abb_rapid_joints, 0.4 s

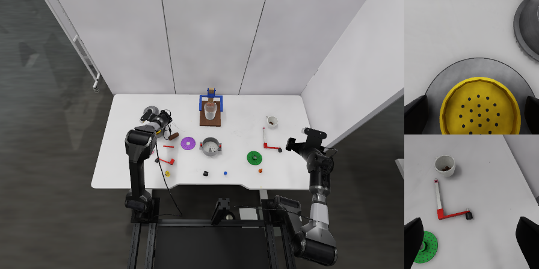R joints -14 49 -44 0 47 0, 237 -371 255, 68 -15 -71, -27 -96 -5, 89. L joints -13 121 -75 42 46 -102, 429 327 25, 24 44 -87, 87 -49 -1, 90. Camera -151 46 1043, 47 0 -88, 2 -100 1
T_ROB_R: MoveAbsJ [-14.4,48.9,-43.8,0.2,46.7,0.5], vmax, fine, tool0;
T_ROB_R: g_MoveTo 88.9;
T_ROB_L: MoveAbsJ [-12.6,121.2,-74.8,42.2,45.6,-102.1], vmax, fine, tool0;
T_ROB_L: g_MoveTo 90.2;

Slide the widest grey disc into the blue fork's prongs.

T_ROB_R: g_MoveTo 89.9;
T_ROB_L: MoveAbsJ [-12.6,121.2,-74.8,42.3,45.5,-102.2], vmax, fine, tool0;
T_ROB_L: g_MoveTo 48.4;
